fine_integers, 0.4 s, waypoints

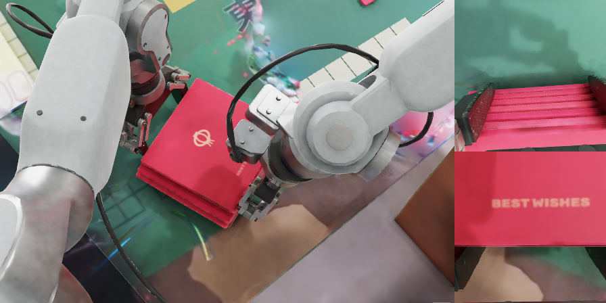R 348 -49 7, 20 9 -98, 35 -94 -1, 85. L 494 6 8, -16 -6 -98, 35 -94 0, 85. Camera 121 186 999, 28 -22 -94, -61 -79 0
34812,-4884,726,-30256,-5390,-3320,8505,49364,615,816,30514,5468,-2697,8511

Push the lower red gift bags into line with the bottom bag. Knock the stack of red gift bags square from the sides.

34309,-5005,1191,-30243,-5360,-3580,8458,49925,856,933,30474,5429,-2820,8440
